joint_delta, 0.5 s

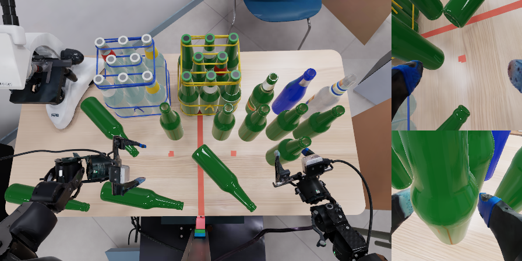R joints -27 57 -16 88 49 3 20, 273 -257 149, 88 25 -41, 26 -96 -2, 66. L joints -28 -61 62 70 15 -30 -51, 247 165 137, 15 -82 -55, -93 7 -37, 91. Camera 155 -4 873, 25 2 -97, -1 -100 -2

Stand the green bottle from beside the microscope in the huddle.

R522480483461480504512459 L394495550474642494494501
